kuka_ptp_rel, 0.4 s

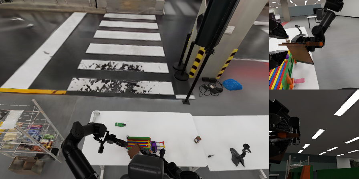R joints -7 -34 49 -75 -106 23 62, 343 -35 192, 47 79 39, 14 37 -92, 11. L joints -105 42 -145 -85 -51 -40 51, 359 104 249, -22 -89 -40, 14 37 -92, 28. Camera -95 78 1398, 69 -4 -72, -2 -100 3

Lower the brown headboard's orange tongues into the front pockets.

R: PTP_REL {A1 0.02, A2 -0.02, A3 -0.01, A4 -0.06, A5 -0.02, A6 -0.01, A7 -0.04}
R: GRIP(0.0)
L: PTP_REL {A1 2.16, A2 -1.96, A3 1.07, A4 -0.90, A5 2.39, A6 2.30, A7 -3.00}
L: GRIP(26.5)
